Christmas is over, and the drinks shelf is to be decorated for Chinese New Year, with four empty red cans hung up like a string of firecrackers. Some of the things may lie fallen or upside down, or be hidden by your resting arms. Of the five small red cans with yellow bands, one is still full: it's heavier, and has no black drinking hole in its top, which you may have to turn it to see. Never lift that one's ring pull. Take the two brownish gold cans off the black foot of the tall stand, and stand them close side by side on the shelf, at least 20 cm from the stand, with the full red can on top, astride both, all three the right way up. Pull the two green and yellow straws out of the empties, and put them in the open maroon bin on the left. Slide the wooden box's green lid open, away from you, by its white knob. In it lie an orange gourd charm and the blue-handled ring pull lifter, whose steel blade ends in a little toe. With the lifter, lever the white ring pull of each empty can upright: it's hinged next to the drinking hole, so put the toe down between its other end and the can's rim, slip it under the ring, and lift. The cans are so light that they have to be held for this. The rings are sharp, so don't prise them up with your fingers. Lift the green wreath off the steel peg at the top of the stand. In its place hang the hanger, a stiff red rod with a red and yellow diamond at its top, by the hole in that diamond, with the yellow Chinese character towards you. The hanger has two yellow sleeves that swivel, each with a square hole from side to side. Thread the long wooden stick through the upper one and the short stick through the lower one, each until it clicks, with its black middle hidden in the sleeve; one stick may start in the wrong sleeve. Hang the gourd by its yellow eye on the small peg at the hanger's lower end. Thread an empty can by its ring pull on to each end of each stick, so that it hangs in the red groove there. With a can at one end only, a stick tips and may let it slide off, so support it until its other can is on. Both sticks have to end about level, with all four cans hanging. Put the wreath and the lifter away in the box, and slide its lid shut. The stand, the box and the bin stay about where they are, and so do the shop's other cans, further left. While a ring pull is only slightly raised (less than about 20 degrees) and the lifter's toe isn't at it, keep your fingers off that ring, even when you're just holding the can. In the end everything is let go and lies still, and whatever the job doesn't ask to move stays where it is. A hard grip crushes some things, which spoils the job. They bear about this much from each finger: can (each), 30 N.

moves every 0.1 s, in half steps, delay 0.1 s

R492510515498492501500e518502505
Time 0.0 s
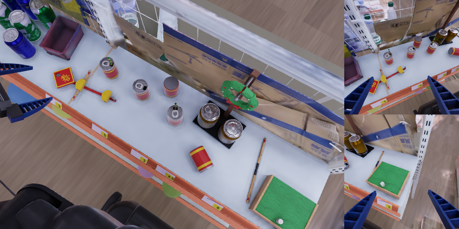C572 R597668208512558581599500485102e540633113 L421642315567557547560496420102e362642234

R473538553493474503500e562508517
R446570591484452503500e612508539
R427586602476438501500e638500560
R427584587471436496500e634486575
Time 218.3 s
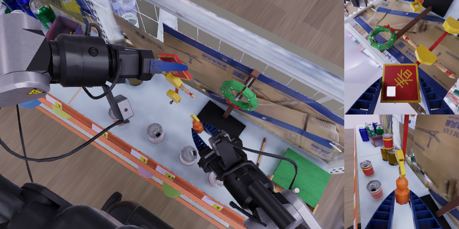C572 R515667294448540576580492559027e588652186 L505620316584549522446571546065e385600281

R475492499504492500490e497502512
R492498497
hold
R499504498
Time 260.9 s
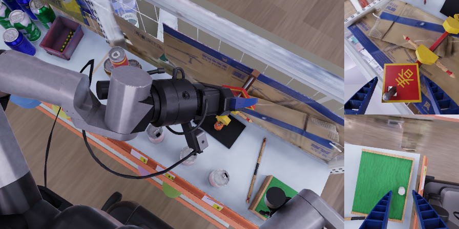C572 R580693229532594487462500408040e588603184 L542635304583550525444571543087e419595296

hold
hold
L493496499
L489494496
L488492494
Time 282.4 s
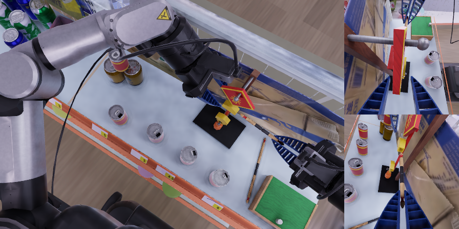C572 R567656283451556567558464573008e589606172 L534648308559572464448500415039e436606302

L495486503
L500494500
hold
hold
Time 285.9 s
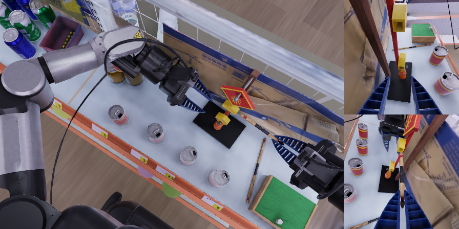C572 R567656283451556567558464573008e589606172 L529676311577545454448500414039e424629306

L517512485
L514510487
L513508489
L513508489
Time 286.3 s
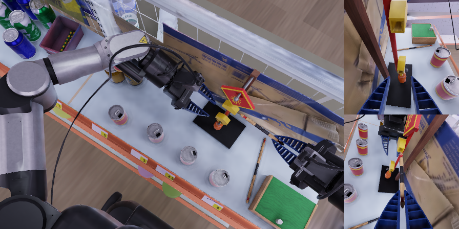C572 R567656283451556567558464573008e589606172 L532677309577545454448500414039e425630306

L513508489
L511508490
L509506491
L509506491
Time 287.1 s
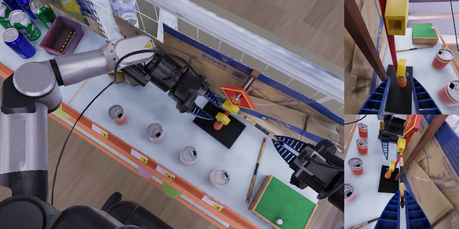C572 R567656283451556567558464573008e589606172 L536679307577545454448500414039e427631307

L507506492
L507506492
L507506492
L508504494
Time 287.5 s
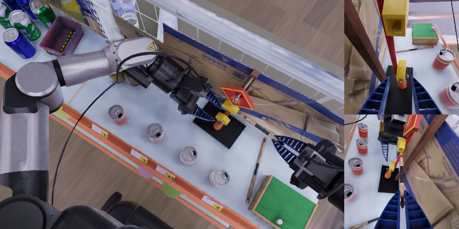C572 R567656283451556567558464573008e589606172 L537680306577545454448500415039e428631307

L506504495
L506504495
L506504495
L506504495498502501492
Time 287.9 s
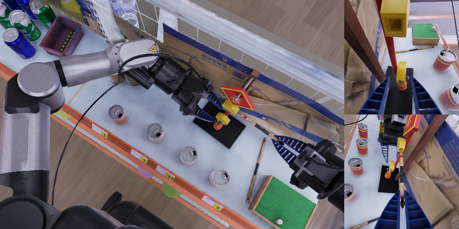C572 R567656283451556567558464573008e589606172 L538681305577545454448500414039e429631307

L503502496498502501492
L501500497500500500484
L501500497500500500484
L501500497500500500484
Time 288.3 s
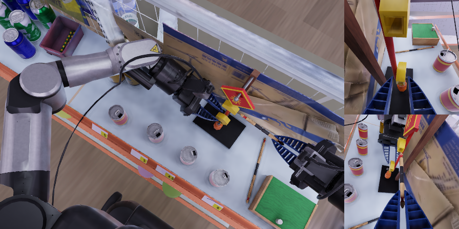C572 R567656283451556567558464573008e589606172 L538681305576545453448500415019e430632307

L502500499500500500487
L502500499500500500489
L501500497500500500493
L500500500500500500493
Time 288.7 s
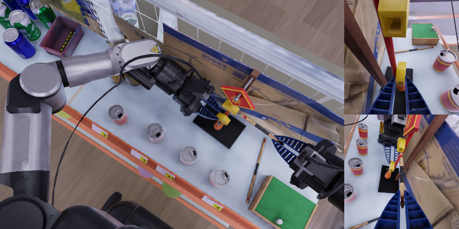C572 R567656283451556567558464573008e589606172 L538681305576545453448500415016e430632307

L500500500500500500493
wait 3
R503516501495500503494e503504512
R505554502481500511494e509518538
R502600499467500523494e514540566
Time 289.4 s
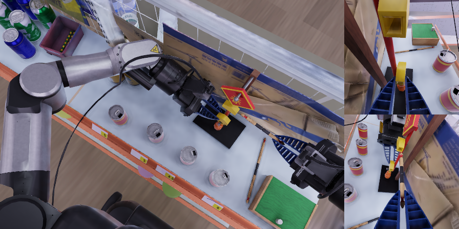C572 R568660283449558564559469575008e590608175 L538681305576545453448499415016e430632307

R497624495459500529494e513556578
R491618491462500527494e509560573
R490584494474500519494e504546549
R494538496488500508494e502522521
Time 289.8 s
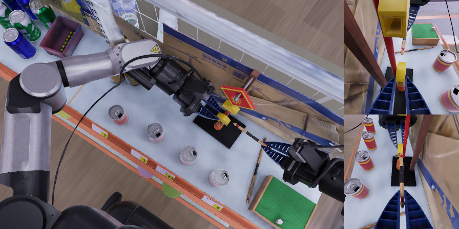C572 R567681282439562549561499579008e591615186 L538681305576545453448499415016e430632307

R497508499
hold
R499504498
R497504499
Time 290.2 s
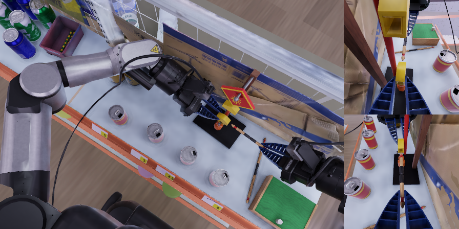C572 R567682282438562548562500579008e592617188 L538681305576545453448500415016e430632307

R497504499
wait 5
R498498501
R499496503
R497494504
R498492505499500498494
R495494507
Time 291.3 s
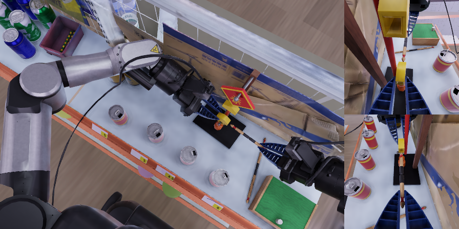C572 R566682282438563548562500579008e591617189 L538681305576545453448500415016e430632307

R491496509
R488500508
R488500508
R488500508
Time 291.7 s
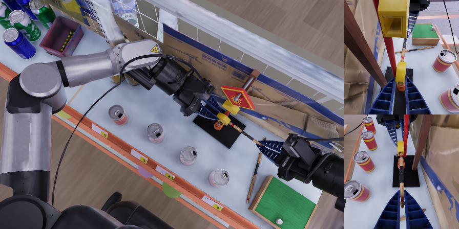C572 R564681284439563548562500579008e591617190 L538681305576545453448500415016e430632307

R490500507
R484500512
R477498518
R476498519
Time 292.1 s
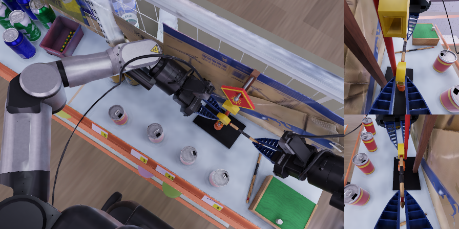C572 R561682287439563548562500579008e591617191 L538681305576545453448500415016e430632307

R477500518
R477498518
R479498517
R487498511
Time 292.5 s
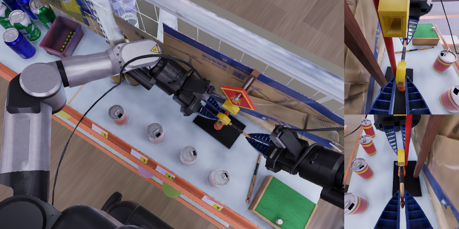C572 R557682290439563548562500579008e591617194 L538681305576545453448500415016e430632307

R487498511
R487498511
R484498512
R487498511
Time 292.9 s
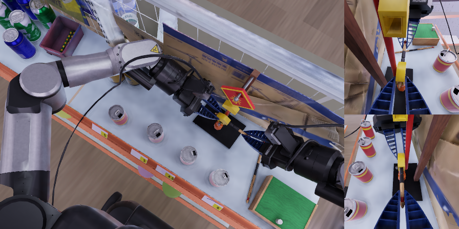C572 R555682292439563548562500579008e590617196 L538681305576545453448500415016e430632307

R487498511
R489500510
R491498509
R492498506
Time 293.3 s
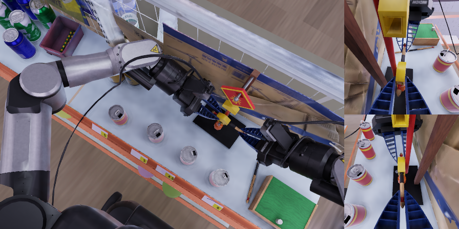C572 R552682293438563548561500579008e590617197 L538681305576545453448500415016e430632307

R492498506
R493498508
R494498505
R496498506
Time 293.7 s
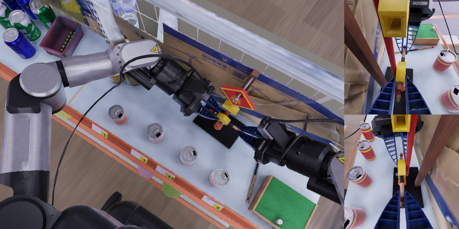C572 R551682295438563548561500579008e590617198 L538681305576545453448500415016e430632307

R496498506
R495498507
R496498506
R495498504
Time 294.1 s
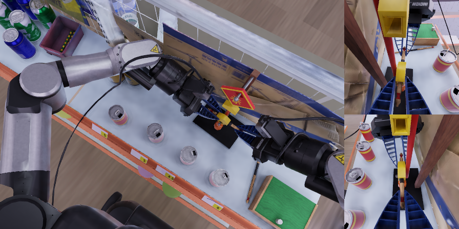C572 R550682295438563548561500579008e589617199 L538681305576545453448500415016e430632307

R495498504
R495498504
R497498504
R495498504
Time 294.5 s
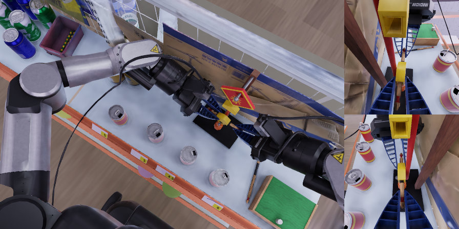C572 R549682296438563548561500579008e589617199 L538681305576545453448500415016e430632307

R494498505
R495498504
hold
hold
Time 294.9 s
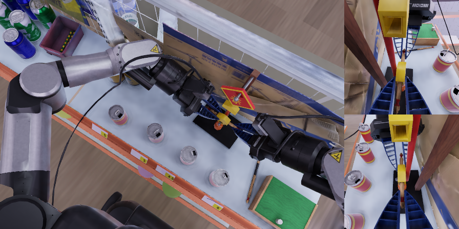C572 R548682297438563548561500579008e589617200 L538681305576545453448500415016e430632307

hold
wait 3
R501500502500500500529 L500500500500500500524
R501500502500500500529 L500500500500500500524
R500500500500500500521 L500500500500500500516
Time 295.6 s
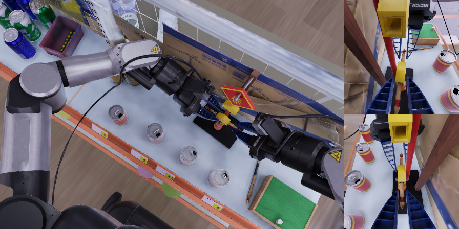C572 R548682297439563548561500579031e589617200 L538681305576545453448500415037e430632307

hold
hold
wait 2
R506494495 L493492503
R513488489 L485484510
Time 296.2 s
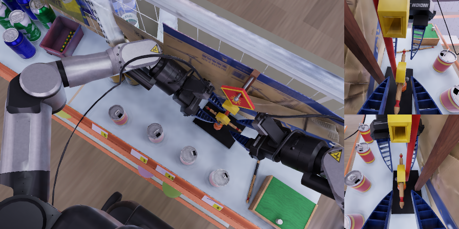C572 R548682296438563547561500579035e589617200 L538681305576545453448499415039e429631307

R517484489 L480478514
R515482490 L482476513
R515482490 L484474512
R518482491 L484474512
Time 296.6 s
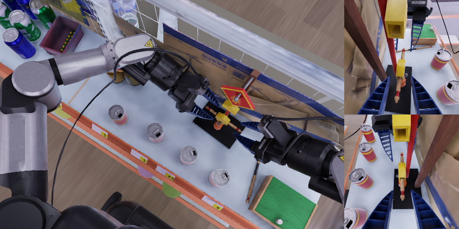C572 R551679294438563547561500579035e589616198 L534677307576545453448499415039e427629306

R513488494 L489482510
R508494498 L495492504
R503498501
hold
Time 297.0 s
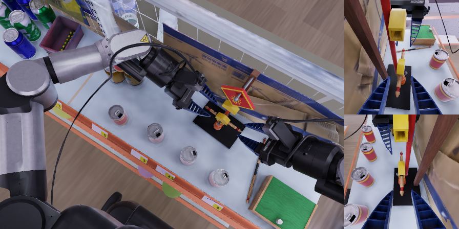C572 R553677293439563548561500579035e590615194 L532675308576545453448499415039e425628306

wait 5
R521508474499500503500e506506479
R558522423500498509500e513516445
R573528407499500512500e514518433
R547522446496504506500e506510462
R511506486
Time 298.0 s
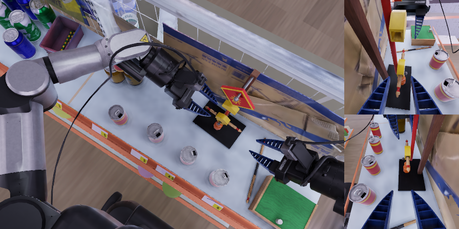C572 R563680280435559547560503580035e592617188 L532675308576545453448500415039e425628306

hold
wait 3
R491512486501494502500e501508497
R469538455504478503500e504524494
R442564417505464506500e505540487
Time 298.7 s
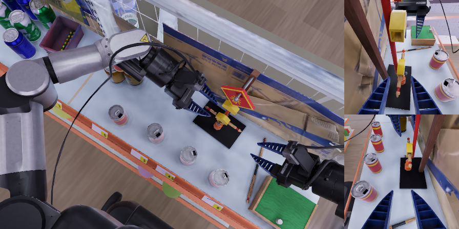C572 R560683277432558544555502584035e592620186 L532675308576545453448500415039e425628306

R427572395506456513500e505548482
R433560399507460514500e502546481
R453536431506476513500e501534484
R479514470503490505500e500514491
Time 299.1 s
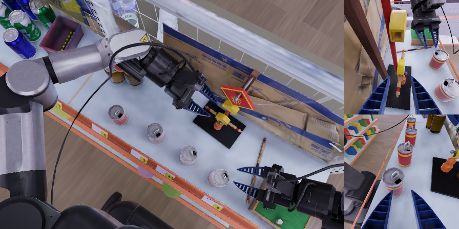C572 R548694259418551527531499595035e593626183 L532675308576545453448500415039e425628306

R492504493
hold
hold
hold
R498500501500500500540
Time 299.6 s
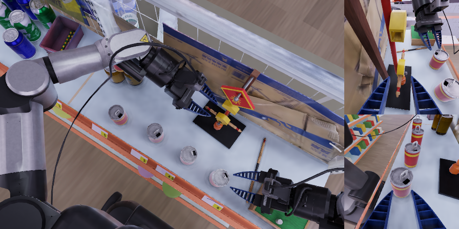C572 R548695258418550526530500595035e593628182 L532675308576545453448500415039e425628306

R498500501500500500540
R500500500500500500537
R500500500500500500518
R500500500500500500507
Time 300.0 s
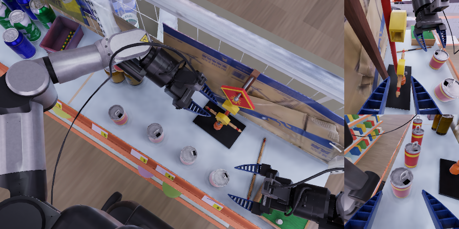C572 R547695258418550526530500595084e593628182 L532675308576545453448500415039e425628306

hold
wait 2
R490506503
R480512505
R474516506
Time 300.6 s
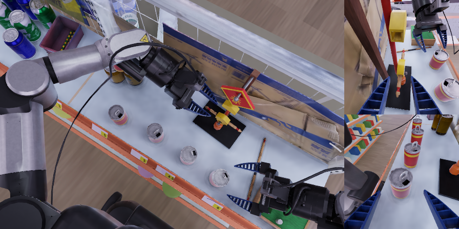C572 R546695259418550527530499595085e593628183 L532675308576545453448500415039e425628306

R477516502
R482514500
R485512501
R483514502
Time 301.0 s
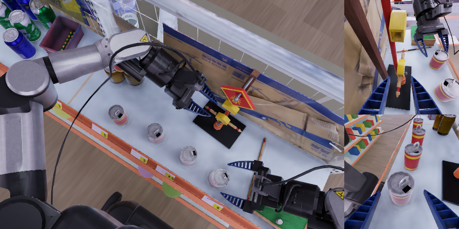C572 R542698260418550527530499595085e593629184 L532675308576545453448500415039e425628306

R483514502
R485512501
R487510500
R488510499
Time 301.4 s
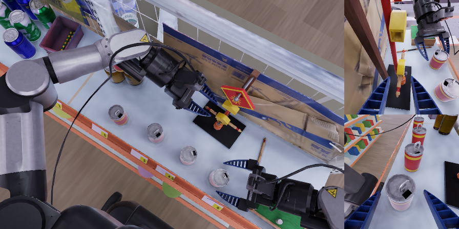C572 R539699261418550527530499595085e592630185 L532675308576545453448500415039e425628306

R488510499
R490510498
R492508497
R496506497498500501493
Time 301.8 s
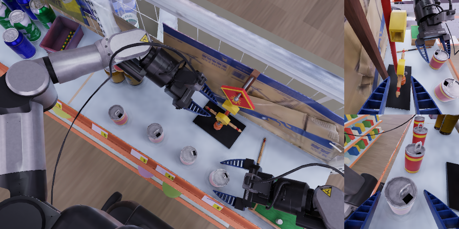C572 R537700261418550527530499595085e592631185 L532675308576545453448500415039e425628306

R499504498498500501493
R501504497498500501486
R501504497498502501486
R501502497498502501486
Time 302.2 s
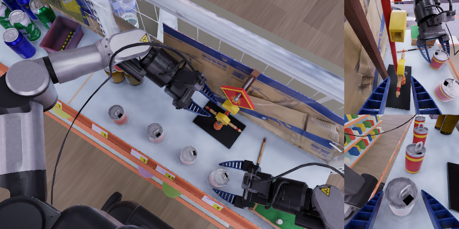C572 R537701261418550526530499595068e592631185 L532675308576545453448500415039e425628306

R501502497500500500486
R502500499500500500486
R502500499500500500486
R502500499500500500486
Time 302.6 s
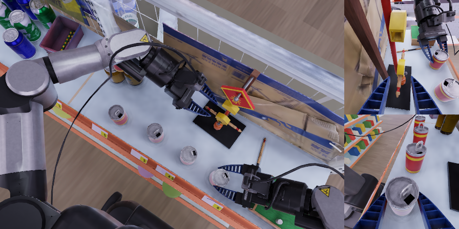C572 R537701261417550526530500595052e592631185 L532675308576545453448500415039e425628306

R502500499500500500486
R500500500500500500493
R500500500500500500493
R500488500500500500493
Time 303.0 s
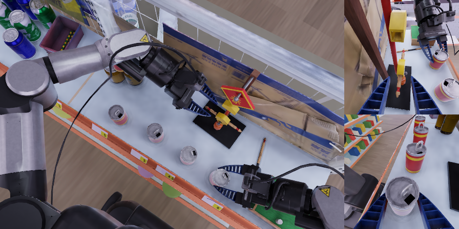C572 R537701261417550526530500595052e592631185 L532675308576545453448500415039e425628306

R500476500
R498468501
R497476504
R497488504
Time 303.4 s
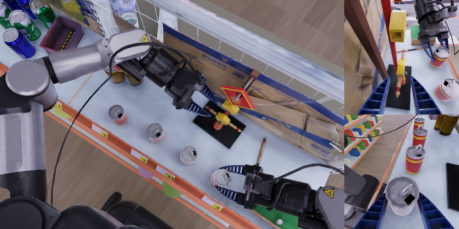C572 R538697261418550526531500595052e592629184 L532675308576545453448500415039e425628306

R496494502
R496494502
R496494502
R499496503
hold
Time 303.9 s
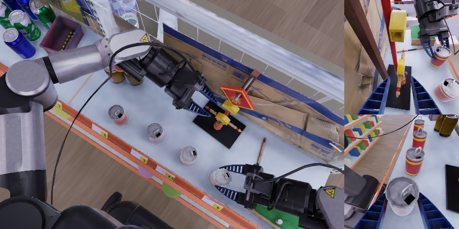C572 R537697261417550526530500595052e593629184 L532675308576545453448500415039e425628306

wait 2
R499500503500504500490e499498494
R502500508503514501490e501496479
R504500509504526503490e500492460
R509502509502536504490e501488446
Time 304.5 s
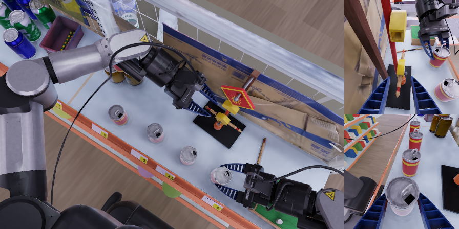C572 R538696263420549535539498592052e593628180 L532675308576545453448500415039e425628306

R514502506501540502490e497484439
R518504500498542501490e494478436
R522504494496542500490e491474440
R522506490496538500490e491474449
